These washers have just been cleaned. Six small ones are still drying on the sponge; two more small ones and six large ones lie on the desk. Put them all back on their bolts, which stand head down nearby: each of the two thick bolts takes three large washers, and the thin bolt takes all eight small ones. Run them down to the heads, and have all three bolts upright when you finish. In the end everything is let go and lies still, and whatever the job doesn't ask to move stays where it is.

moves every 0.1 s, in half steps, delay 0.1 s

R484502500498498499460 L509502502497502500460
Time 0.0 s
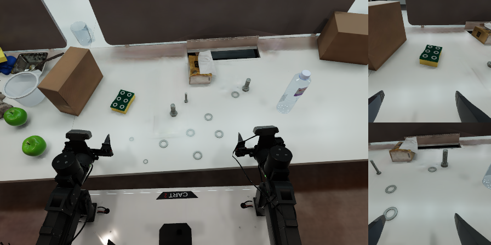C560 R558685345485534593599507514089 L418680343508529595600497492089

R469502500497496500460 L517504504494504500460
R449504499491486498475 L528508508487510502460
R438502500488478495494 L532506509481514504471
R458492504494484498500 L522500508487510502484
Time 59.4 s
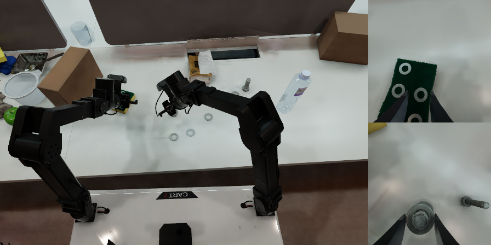C560 R485694381469586540578499562036 L433696394512572568599500483027

R501522498
R501520498
R503522500
R503524500
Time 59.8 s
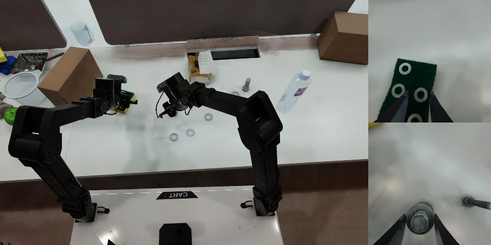C560 R485696381469586540578499562036 L433696394512572568599500483027

R501522498
R501520498
R501522498
R501520498
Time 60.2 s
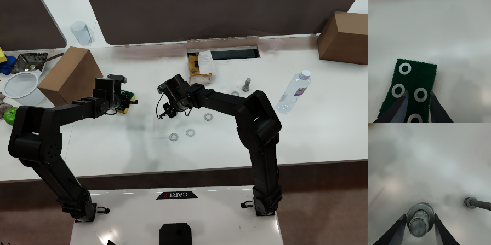C560 R485698381469586540578499562036 L433696394512572568599500483027

R501522498
R501524498
R501522498
R501516498498498499514
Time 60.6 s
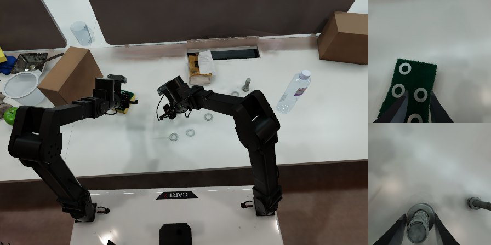C560 R485700381469587540578499562036 L433696394512572568599500483027

R503512500498500499514
R503512497498500499511
R503512497
R503512497
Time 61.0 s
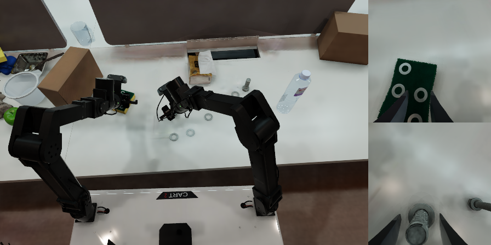C560 R485701381469586540578499562048 L433696394512572568599500483027

R503510497
R503508497
R501506498
hold
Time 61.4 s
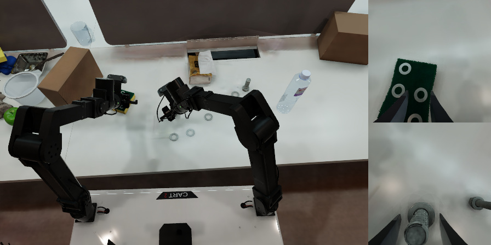C560 R485702381470587539578499562048 L433696394512572568599500483027

hold
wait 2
R506490492 L500510497
R513482485502498501500 L500518497
R513474466506492505500 L500522500
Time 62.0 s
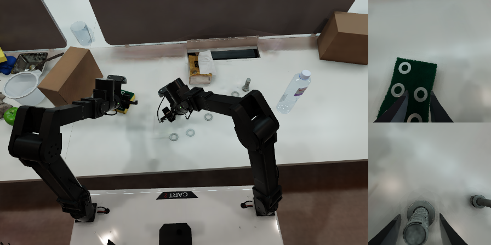C560 R486702380470587539578499562048 L433697394512573568599500483027

R510472454511488509500 L500520503
R500482438511486512500 L500514503
R490490428511486512500 L499510502
R487492442509488511500 L500506500
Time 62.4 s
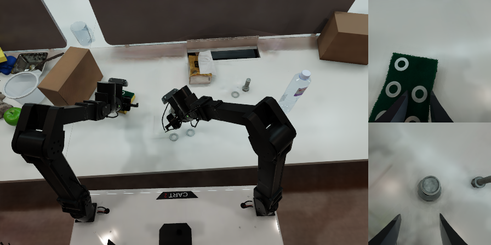C560 R489699369464584541574499567048 L433700394512573568599500483027

R487496444509490511500 L500506500
R489502438511492512500 L500504500
R488504443509492511500
R490510465508494509500 L500502500500500500472
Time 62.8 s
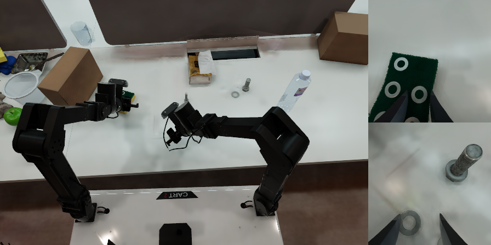C560 R487701356457580542569499572048 L433701394512572568599500483027

R491518479508494509500 L500502500500500500472
R493512489506496508500 L498504499499500502481
R494502498505498504500 L498504499499500502481
R494496500 L500490500500500500481
